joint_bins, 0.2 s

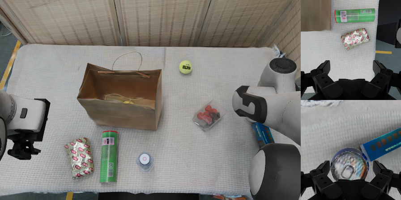R joints 6 24 -25 -125 -10 147 50, 518 -484 82, -7 -26 -96, -97 25 1, 85. L joints 16 -39 -7 -149 -5 110 57, 340 296 335, 0 0 -100, -100 0 0, 85. Camera 209 -13 906, 39 0 -92, 1 -100 1

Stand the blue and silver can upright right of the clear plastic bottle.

127 128 128 128 128 128 128 189 128 128 128 128 128 128 128 254
